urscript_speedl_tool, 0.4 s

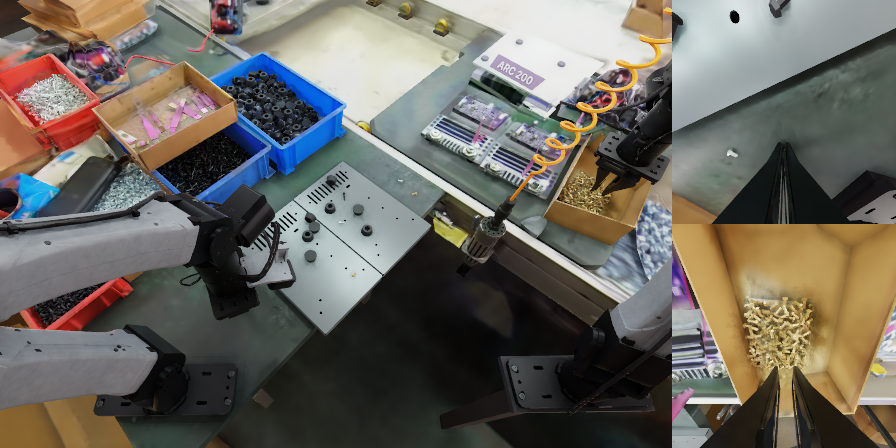R 513 547 438, 0 100 0, 75 1 -66, 16. L -162 601 227, -1 100 1, 39 1 -92, 4. Camera 614, 0 84 54, 100 0 0

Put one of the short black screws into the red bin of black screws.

speedl(in_tool([-0.001, 0.000, 0.003, 0.01, -0.01, 0.00]), a=5) # right
rq_move(213) # right
speedl(in_tool([0.000, 0.001, -0.001, 0.00, 0.00, 0.00]), a=5) # left
rq_move(255) # left
